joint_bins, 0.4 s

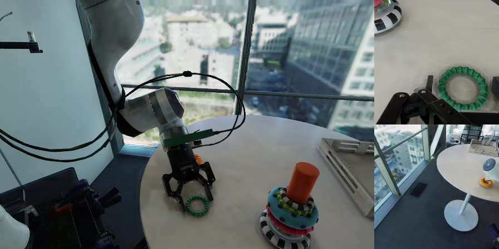R joints 2 31 -4 -130 -64 121 -22, 430 -189 9, -20 -79 -58, -97 24 1, 77. Camera 203 -437 432, 54 70 -47, 79 -61 0

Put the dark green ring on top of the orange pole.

127 128 129 128 128 128 129 131
